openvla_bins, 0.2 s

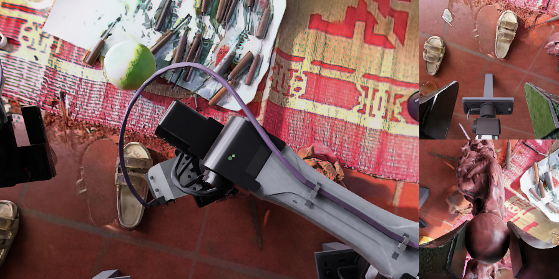R 30 42 686, -15 19 97, -41 -91 11, 49. L -287 30 584, -4 -24 97, 99 -11 2, 86. Camera 1090, 0 -15 -99

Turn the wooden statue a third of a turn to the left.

129 128 128 128 128 128 30 128 128 128 128 128 128 255
